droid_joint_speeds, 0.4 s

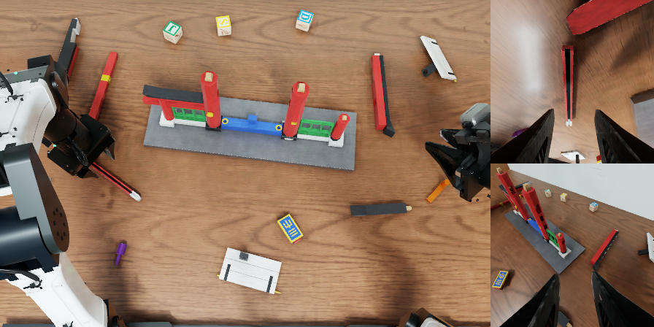R joints -32 74 54 -43 -57 -57, 308 -277 218, 66 56 -50, 65 -76 0, 34. L joints 13 115 80 -65 11 -39, 321 303 52, -11 -21 -97, 82 -58 3, 45. Camera 31 37 885, 33 -1 -94, 1 -100 1

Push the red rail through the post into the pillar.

[0.00, 0.00, 0.00, 0.00, 0.00, 0.00, 0.62, -0.02, 0.05, -0.08, 0.10, 0.00, -0.02, 0.52]
